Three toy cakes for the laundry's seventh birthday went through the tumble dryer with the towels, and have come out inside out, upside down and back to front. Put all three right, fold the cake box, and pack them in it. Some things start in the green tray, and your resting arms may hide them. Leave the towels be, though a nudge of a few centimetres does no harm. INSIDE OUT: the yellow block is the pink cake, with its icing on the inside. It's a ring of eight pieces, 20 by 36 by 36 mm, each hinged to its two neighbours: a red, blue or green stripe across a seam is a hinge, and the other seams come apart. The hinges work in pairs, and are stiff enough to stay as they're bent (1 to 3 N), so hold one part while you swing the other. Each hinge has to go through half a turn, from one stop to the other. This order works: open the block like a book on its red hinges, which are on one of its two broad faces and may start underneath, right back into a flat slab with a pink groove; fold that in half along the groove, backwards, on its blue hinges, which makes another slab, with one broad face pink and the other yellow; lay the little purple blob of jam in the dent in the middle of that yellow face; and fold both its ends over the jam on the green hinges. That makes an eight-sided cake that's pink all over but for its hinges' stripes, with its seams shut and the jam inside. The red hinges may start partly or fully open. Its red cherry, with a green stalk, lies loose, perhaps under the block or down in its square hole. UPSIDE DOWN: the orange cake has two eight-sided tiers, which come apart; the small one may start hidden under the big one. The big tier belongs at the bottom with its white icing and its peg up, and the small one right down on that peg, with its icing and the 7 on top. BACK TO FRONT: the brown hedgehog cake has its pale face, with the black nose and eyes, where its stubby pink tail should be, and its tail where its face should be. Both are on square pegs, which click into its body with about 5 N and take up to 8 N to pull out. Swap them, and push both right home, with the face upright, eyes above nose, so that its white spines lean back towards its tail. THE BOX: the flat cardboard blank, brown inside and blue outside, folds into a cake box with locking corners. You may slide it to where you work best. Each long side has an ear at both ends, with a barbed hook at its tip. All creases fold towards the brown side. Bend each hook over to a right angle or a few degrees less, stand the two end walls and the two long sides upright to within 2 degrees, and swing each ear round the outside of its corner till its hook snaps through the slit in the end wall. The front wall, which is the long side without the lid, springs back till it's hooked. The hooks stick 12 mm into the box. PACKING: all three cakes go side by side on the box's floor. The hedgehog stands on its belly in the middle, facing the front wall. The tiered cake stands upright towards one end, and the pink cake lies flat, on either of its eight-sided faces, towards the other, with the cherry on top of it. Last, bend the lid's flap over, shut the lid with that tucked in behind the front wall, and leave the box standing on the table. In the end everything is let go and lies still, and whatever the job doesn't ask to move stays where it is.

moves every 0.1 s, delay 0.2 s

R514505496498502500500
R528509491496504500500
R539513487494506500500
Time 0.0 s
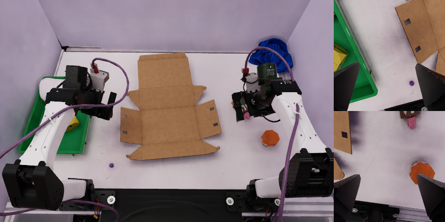C559 R579699365494592539597497523094 L439696370520583552593500463093

R530511488495503500500
R527511488495501501500
R527512488494500501500
R530514487493501502500
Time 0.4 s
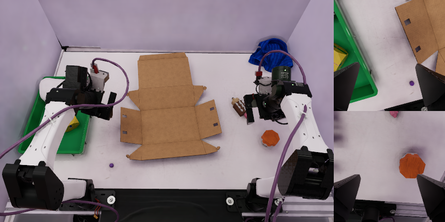C559 R590701362498593536599497514094 L439696370520583552593500463093

R528514488493502501500
R519516490495500502500
R512516492496498502500
R510516494497498502500
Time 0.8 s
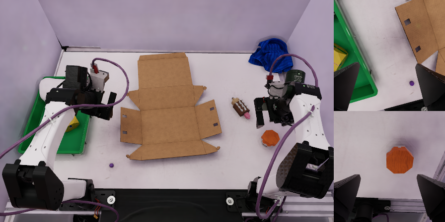C559 R600704359500595531600498509094 L439696370520583552593500463093

R509514497
R508513500499499501500
R507511502
R507509503
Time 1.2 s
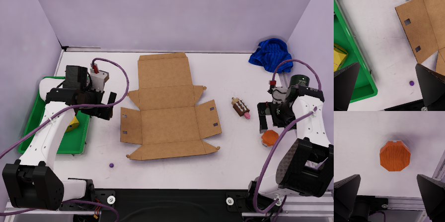C559 R603709356499597526600499509094 L439696370520583552593500463093

R507509502
R506509502501499501500
R505508502
R503506503
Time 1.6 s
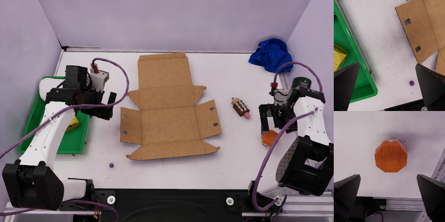C559 R605711355499597525600499508094 L439696370520583552593500463093

R501504504
R500503504
R500503503
R500503503
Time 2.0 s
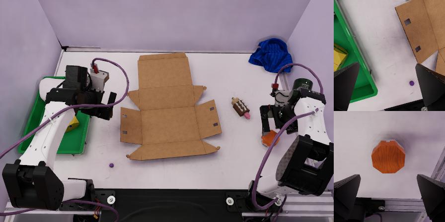C559 R606712355499597525600499508094 L439696370520583552593500463093

R500503503
R499503503
R499503503
R500503503
R500503502
R500502502
R500502501
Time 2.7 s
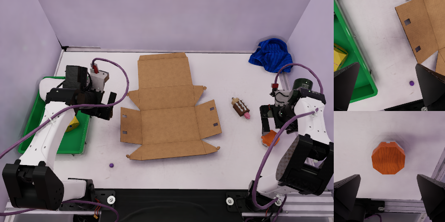C559 R606712355499597526600499508094 L439696370520583552593500463093

R499502501
R500502501
R499502502
R499502502
R499502502
R500502502
R499502501
R499502501
R499512501
R499520502
R499521502
R500519504
R501515507
R501514506
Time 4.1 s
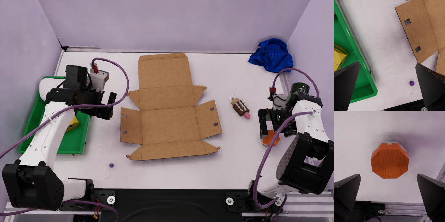C559 R606717354498597524600500508094 L439696370520583552593500463093

R500512505
R500510505
R500509505
R500510505
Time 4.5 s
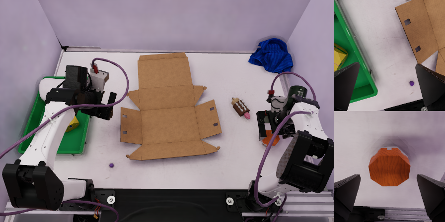C559 R606721355498597525600500508094 L439696370520583552593500463093

R500511504
R500510503
R500507503
R500503504
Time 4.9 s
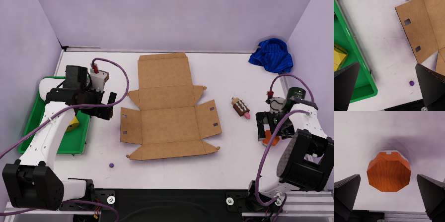C559 R606724355498597525600499508094 L439696370520583552593500463093

R500502504
R499501503
R499501502
R499501502
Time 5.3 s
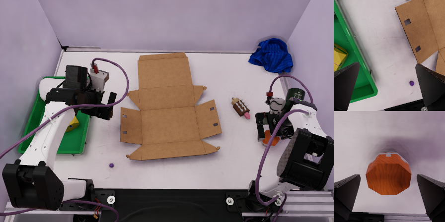C559 R606725355499597526600499508094 L439696370520583552593500463093

R499501502
R499501502
R499501502
R499501502
R499501502
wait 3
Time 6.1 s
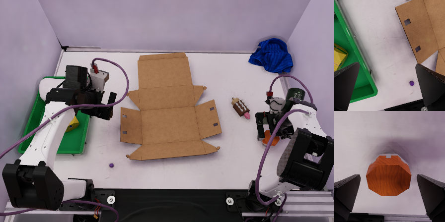C559 R606725356498596526600500509094 L439696370520583552593500463093

hold
R500501500499499500460
R500501499499499500460
R500500499499500500460
R500500500500500500460
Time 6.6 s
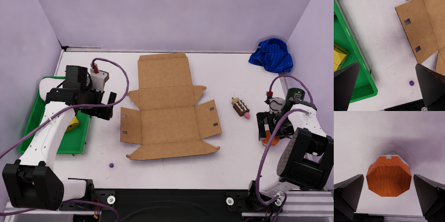C559 R606725356498596526600500509072 L439696370520583552593500463093

R500500500500500500460
R500500500500500500460
hold
hold
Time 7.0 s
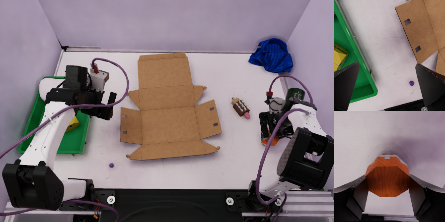C559 R606725356498597526600500509062 L439696370520583552593500463093

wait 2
R500485500 L507498499504504496500
R499471500 L514496499507508492500
R490461501499499504490 L520493498511511489500
R482453503499499507490 L525486501515514486500
R468459503498499513490 L526482504517515486500
R456467500496499518490 L526482505517515485500
R456477497495500518490 L522485506514513488500
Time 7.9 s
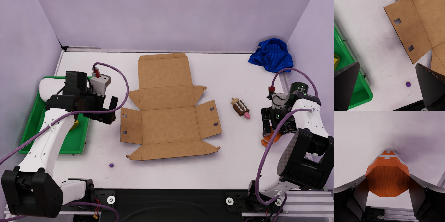C559 R605718357495596526599503510062 L443697368530579554590495457093

R453480497494500519490 L521485505514512488500
R452480498494501520490 L521484505514512488500
R454480500495501519490 L519485504514512488500
R452478502495501520490 L520483503514512488500
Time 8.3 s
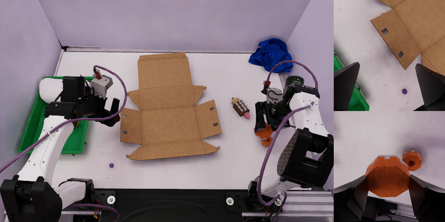C559 R594712358480595523598518513062 L448696368543570557585490448093

R450477502495501521490 L521482504515513488500
R453478503495501520490 L520483503514512489500
R450476503495500521490 L521482502515513488500
R449475503495501522490 L521482502515513488500
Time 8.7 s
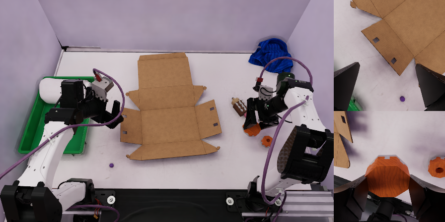C559 R579709360461590518592537513062 L453695367556559558578487439093

R452476502495501521490 L519482502514512489500
R451475502495501522490 L520481502514512488500
R450473503495501523490 L520481501515513488500
R453474504495500522490 L519482500514512488500
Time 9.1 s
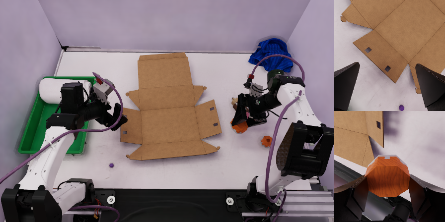C559 R569706361448584515585550513062 L457694367564550558572486432093

R450472505495500522490 L520481499514512488500
R449472507496500523490 L520479500514512487500
R452472508497501522490 L519479499514512488500
R451471509497501523490 L520479498514513487500
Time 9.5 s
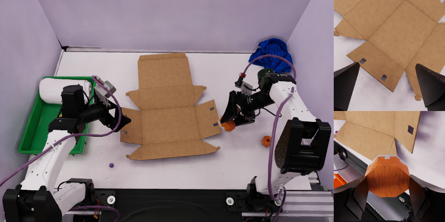C559 R556702362434574510575565511062 L461693367573540556565486425093

R450470509497501524490 L521479497514513487500
R453473508496500522490 L520480497513513488500
R452473507496499523490 L521480496513513488500
R451474506494499524490 L521480497514513488500
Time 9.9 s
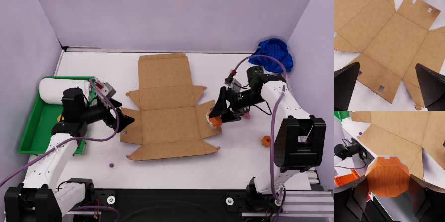C559 R543698364422562509563577510062 L465691367581527553557487419093

R455476505494499523490 L520483496512513489500
R453475504494499524490 L520484495512513489500
R452473505495499524490 L520482495513513488500
R456473506496499523490 L519483494513513489500
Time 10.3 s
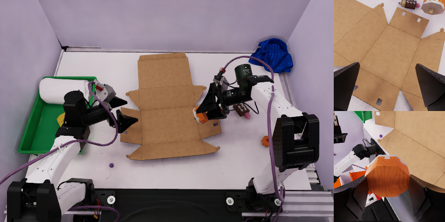C559 R531694366412548506548587507062 L470689367587515548549489414093

R454469507497498524490 L520483494513513489500
R456467508498498524490 L519481495513512490500
R458467508498497523490 L518482494513512490500
R469471506500497518490 L513484494511509492500
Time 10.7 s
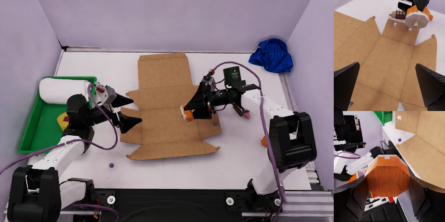C559 R517691367405529505529596501062 L476687367592501539539492408093

R475472506501497516490 L513485495509507494500
R479473504501498514490 L514485496508506495500
R480476502501498513490 L516488497506505496500
R481480500501497511490 L514491500505504497500
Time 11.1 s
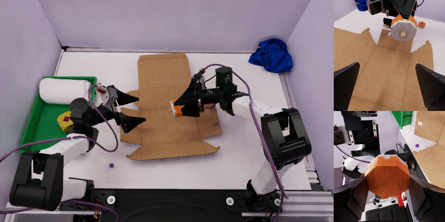C559 R508687370401515504515599499062 L480684366594493532532497405093

R484482499502498509490 L511491502504502498500
R486482500502498508490 L509490504504501498500
R488484499502499507490 L508489505504500497500
R488486500502499507490 L508489507504500497500
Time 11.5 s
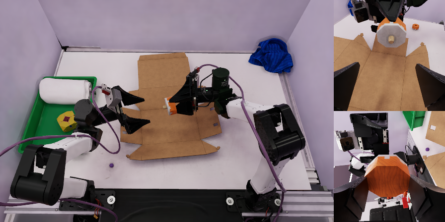C559 R504685370400508502508600498062 L483685364596491527527497404093

R488487500501499507490 L507488508504500497500
R490489500501500506490 L506487508504499497500
R492489500502500504490 L504486508505499498500
R495489500502501503490 L502485507505498498500
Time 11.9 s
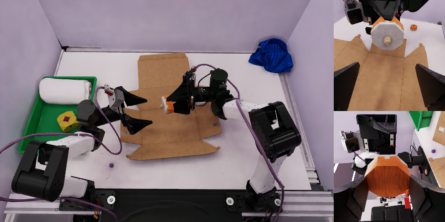C559 R501684371400503500503600497062 L486686364596490526525497403093

R496490500503501502490 L501486507504498498500
R496491501502501502490 L501487507504499498500
R496491501502501502490 L501487507504499498500
R496491501503501502490 L501487506504499498500
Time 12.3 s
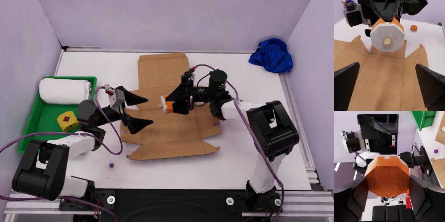C559 R500683370400502500502600497062 L486685364596490526526497403093

R496492501503501502490 L501487506504499498500
R496492501503501502490 L501488506504499498500
R496492501502501502490 L501488506504499498500
R496492501502501502490 L501488506503499499500
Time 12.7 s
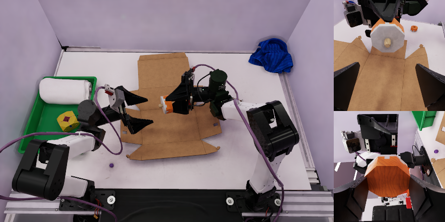C559 R500683370400502500502600497062 L486685364596489526526498403093

R496493501 L501489506503499499500
R496493501 L501489506503499499500
R496493501 L501489506503499499500
R496493500 L501489506503499499500
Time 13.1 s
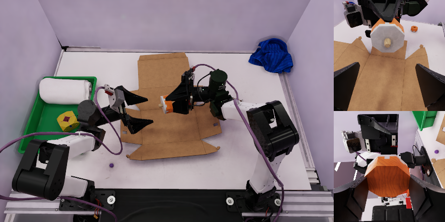C559 R500683370400501500501600497062 L486685364596489526526498403093

R496493501 L501489506503499499500
R496494501 L501489506503499499500
R496494501 L501489506503499499500
R496494500 L501491506
R496493500 L501495504
R496494500 L500498502
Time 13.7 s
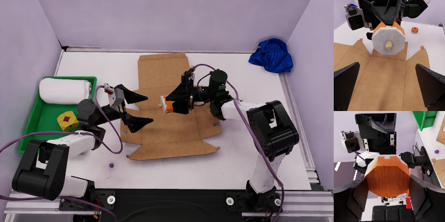C559 R500683370400501500501600498062 L486683365596488526526500403093

R496494500
R496493500
R496494500 L508500502497500500500
R496494500 L516501503496500501500
R496494500 L522501504495500501500
